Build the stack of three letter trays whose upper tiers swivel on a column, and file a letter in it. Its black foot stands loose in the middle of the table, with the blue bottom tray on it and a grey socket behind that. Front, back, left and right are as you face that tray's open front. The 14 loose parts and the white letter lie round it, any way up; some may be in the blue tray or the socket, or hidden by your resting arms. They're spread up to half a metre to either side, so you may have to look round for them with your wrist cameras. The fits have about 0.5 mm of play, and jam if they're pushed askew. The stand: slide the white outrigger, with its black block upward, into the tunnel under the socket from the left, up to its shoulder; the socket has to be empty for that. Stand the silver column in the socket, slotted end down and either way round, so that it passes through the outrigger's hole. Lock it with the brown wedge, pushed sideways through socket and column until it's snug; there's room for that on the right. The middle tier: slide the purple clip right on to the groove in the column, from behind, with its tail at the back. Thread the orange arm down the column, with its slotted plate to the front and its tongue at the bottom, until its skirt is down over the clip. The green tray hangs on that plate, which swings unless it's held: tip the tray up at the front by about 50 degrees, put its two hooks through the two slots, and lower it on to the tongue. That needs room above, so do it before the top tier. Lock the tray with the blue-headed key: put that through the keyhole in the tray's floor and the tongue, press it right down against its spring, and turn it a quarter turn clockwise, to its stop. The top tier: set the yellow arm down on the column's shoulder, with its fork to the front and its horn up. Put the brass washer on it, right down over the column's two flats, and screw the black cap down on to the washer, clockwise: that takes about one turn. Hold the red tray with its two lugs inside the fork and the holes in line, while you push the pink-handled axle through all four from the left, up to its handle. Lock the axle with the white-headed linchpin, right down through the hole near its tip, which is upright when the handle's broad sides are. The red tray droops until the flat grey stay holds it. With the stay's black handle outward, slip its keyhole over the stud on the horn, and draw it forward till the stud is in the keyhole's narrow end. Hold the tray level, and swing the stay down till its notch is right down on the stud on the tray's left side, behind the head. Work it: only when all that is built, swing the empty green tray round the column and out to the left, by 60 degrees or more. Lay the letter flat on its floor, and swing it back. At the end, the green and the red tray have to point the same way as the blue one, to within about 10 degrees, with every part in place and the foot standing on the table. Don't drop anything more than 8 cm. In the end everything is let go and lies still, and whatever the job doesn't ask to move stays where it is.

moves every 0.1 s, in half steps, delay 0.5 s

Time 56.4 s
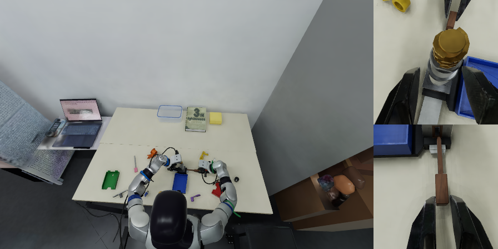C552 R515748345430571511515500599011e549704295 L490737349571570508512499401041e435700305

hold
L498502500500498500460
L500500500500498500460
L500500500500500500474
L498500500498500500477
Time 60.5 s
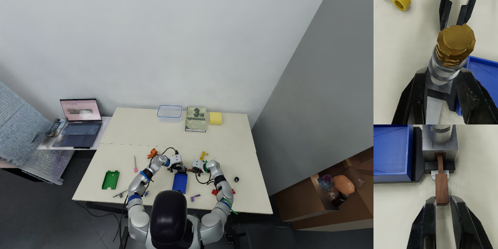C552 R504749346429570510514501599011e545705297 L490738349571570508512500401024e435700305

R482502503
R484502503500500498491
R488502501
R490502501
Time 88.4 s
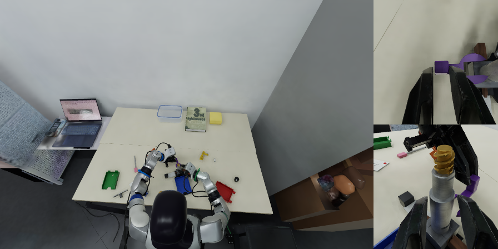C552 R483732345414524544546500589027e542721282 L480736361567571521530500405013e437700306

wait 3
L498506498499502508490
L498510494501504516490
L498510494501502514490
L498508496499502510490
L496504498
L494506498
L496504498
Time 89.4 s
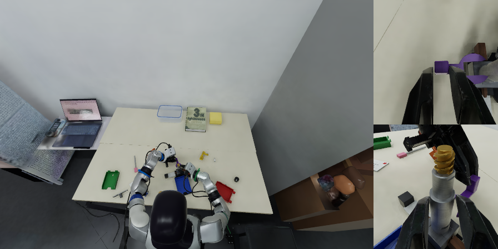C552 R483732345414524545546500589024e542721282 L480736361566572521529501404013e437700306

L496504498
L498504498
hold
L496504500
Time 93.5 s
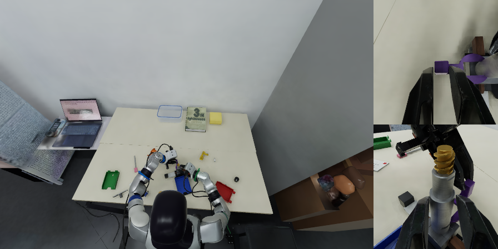C552 R483732345414524544546500589024e542721282 L480737358562575523528506404013e435701305

L498500506
L497500512
L497500512
L495498514
L495494518
L495496516
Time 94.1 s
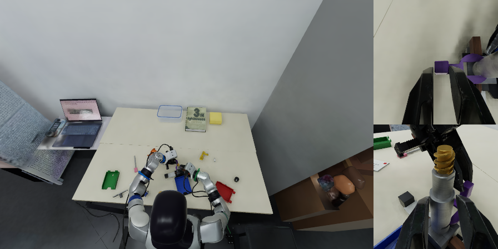C552 R483732345414524544546500589024e542721282 L480738358562575522528504404013e435701305

L497496512
L499494510
L499494508
L499494508
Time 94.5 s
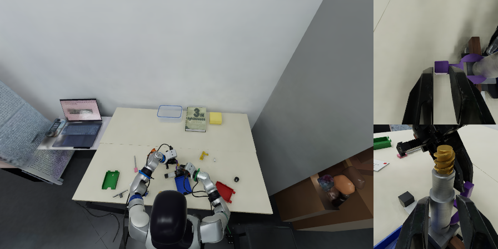C552 R483732345414524544546500589024e542721282 L480738358563575519528501404013e436701305

L499494508
L499494508
L500496504
L502496502
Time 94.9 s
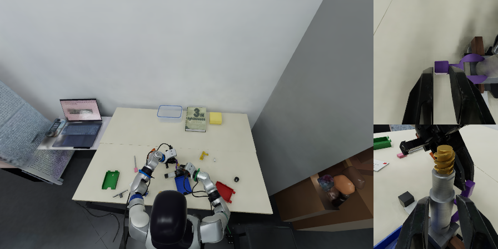C552 R483732345414524545546500589024e542721282 L480738359563575519528501404013e437700306

L502496500
hold
hold
hold
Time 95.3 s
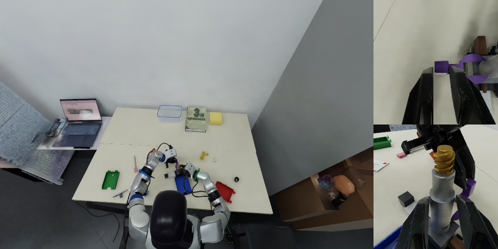C552 R483732345414524545546500589024e542721282 L480738360562576520528503404013e437700306

hold
L500498502
L500498502498502500490
hold
hold
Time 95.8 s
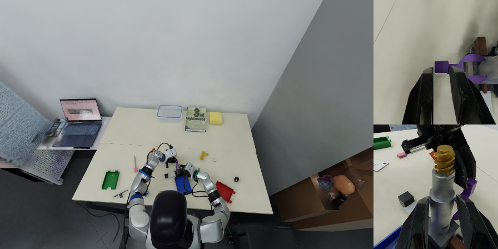C552 R483732345414524545546500589024e542721282 L480738360563575520528503404013e437700306

hold
hold
hold
hold
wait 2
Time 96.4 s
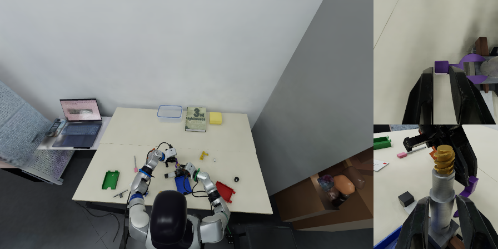C552 R483732345414524545546500589024e542721282 L480737360563575520528503404013e437699307

hold
L500500494
L503502488
L503500490
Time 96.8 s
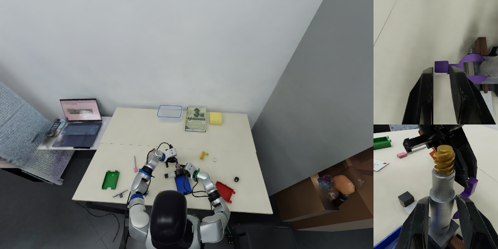C552 R483732345414524545546500589024e542721282 L480737360563575520527503404013e438699306

L498502494
L498504498
L498504498
L498504498
L498504498
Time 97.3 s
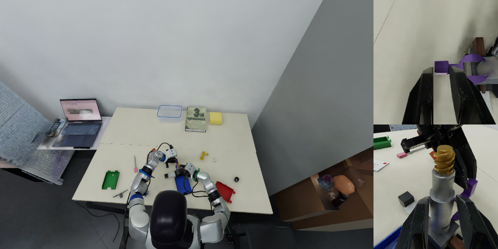C552 R483732345414524545546500589024e542721282 L480737359562576520526504404013e437699306

L498506498
L498506498
hold
L500504500
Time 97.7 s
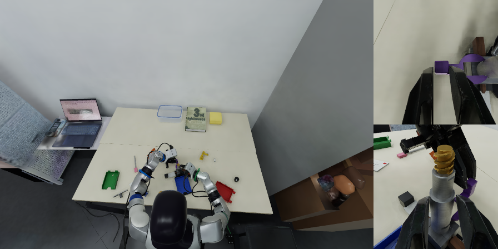C552 R483732345414524545546500589024e542721282 L480737359562576520527504404013e437700306

L500506500
L500504498
L500500496
L503500490
L503500486
L501500490
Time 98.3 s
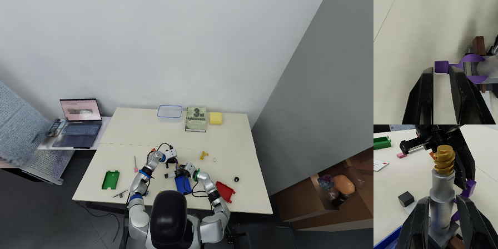C552 R483732345414524545546500589024e542721282 L480738359562575520527504404013e437700306

L500500494
hold
hold
hold
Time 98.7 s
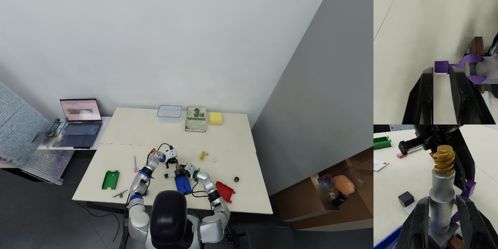C552 R483732345414524545546500589024e542721282 L480738358562576520527504404013e436700306

hold
L500500494
L503500488
L503500486498500500490
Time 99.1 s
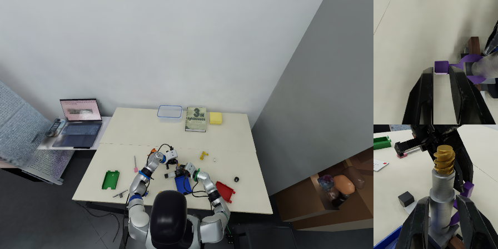C552 R483732345414524545546500589024e542721282 L481738357562576520527504404013e436701305

L505500484
L505500484
L505500486
L503500492
L500500496
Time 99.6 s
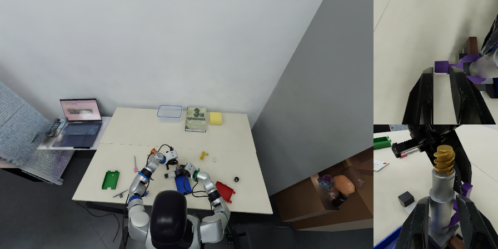C552 R483732345414524545546500589024e542721282 L481738356562576520527504404013e435701305

hold
hold
hold
hold
